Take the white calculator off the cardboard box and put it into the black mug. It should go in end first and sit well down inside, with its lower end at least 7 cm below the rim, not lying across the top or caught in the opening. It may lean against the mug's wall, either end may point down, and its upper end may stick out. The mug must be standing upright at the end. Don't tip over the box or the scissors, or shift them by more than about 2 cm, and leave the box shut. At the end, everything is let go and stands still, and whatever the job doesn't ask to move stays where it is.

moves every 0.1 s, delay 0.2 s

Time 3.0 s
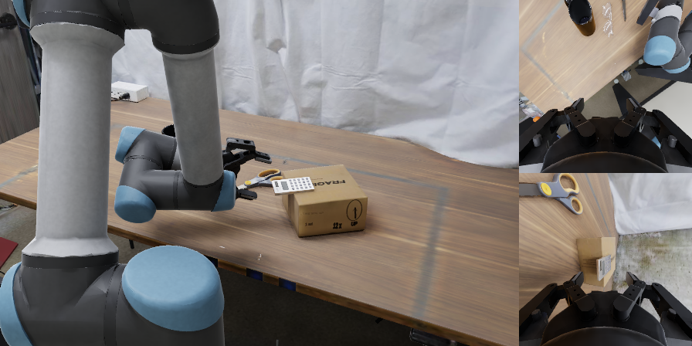C529 R504626476593534512534406503085 L394577491501600501542500409085

R500501498
hold
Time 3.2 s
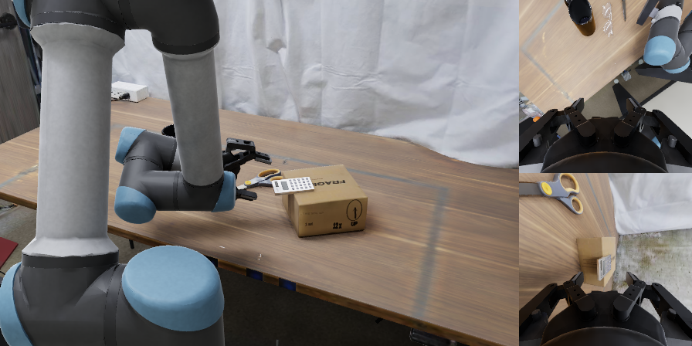C529 R504627476593534512534406503085 L394577491501600501542500409085

hold
hold
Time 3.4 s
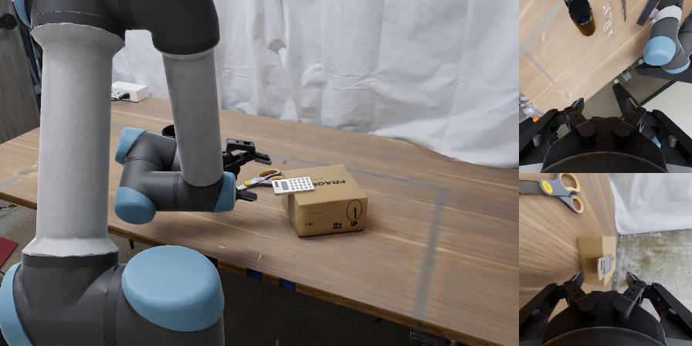C529 R504627476593534512534406504085 L394577491501600501542500409085

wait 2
R507500502
R513500503
R523500504499501500500
R531500505
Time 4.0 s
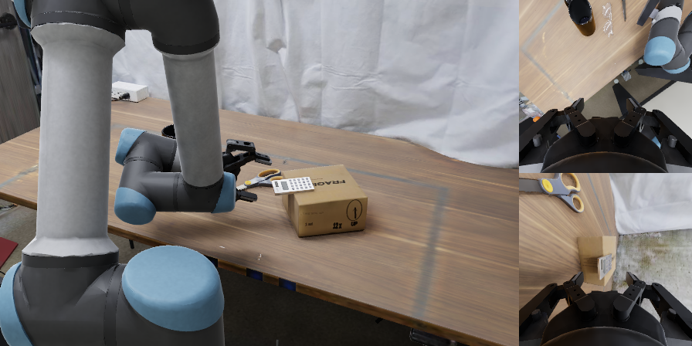C529 R504627475593534512534406504085 L394577491501600501542500409085

R533500506
R532500506
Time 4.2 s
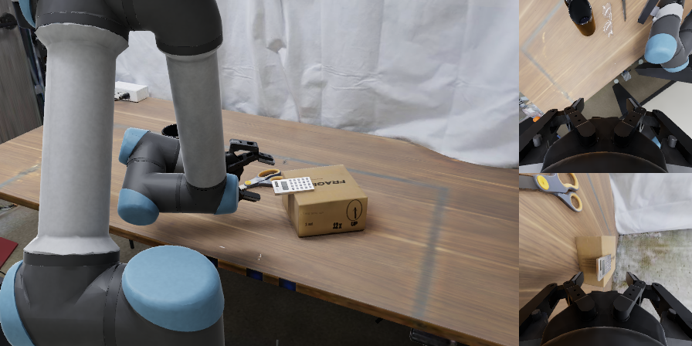C529 R506627476593534511534406504085 L394577491501600501542500409085

R527500505
R522500504
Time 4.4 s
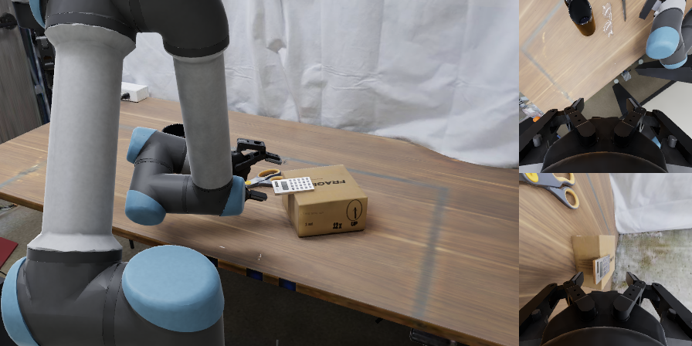C529 R510627476593534511534406505085 L394577491501600501542500409085

R515500503
R509500502
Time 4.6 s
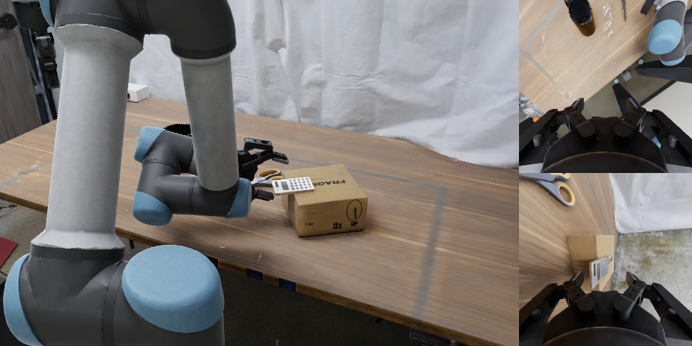C529 R514627477593534510534406505085 L394577491501600501542500409085

R505500502
R503500502
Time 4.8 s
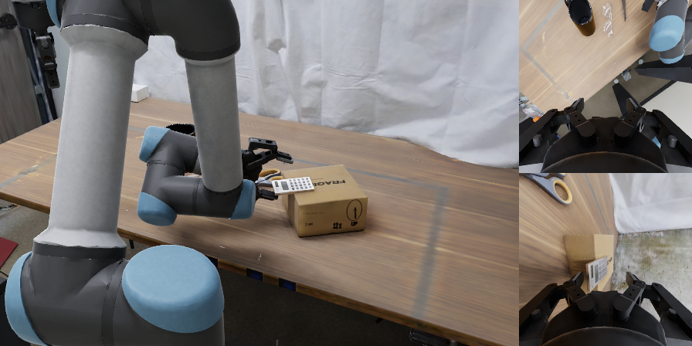C529 R516627477593534510534406505085 L394577491501600501542500409085

R502500502
hold
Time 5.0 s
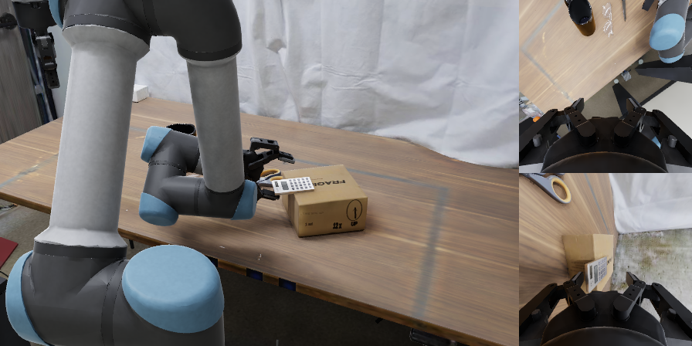C529 R516627477593534510534406505085 L394577491501600501542500409085

hold
hold
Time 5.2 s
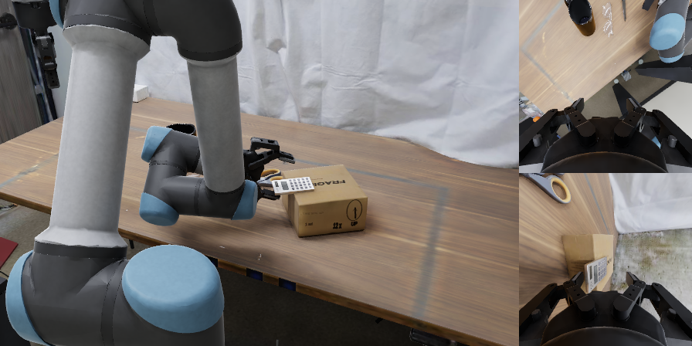C529 R517627477593534510534406505085 L394577491501600501542500409085

hold
hold
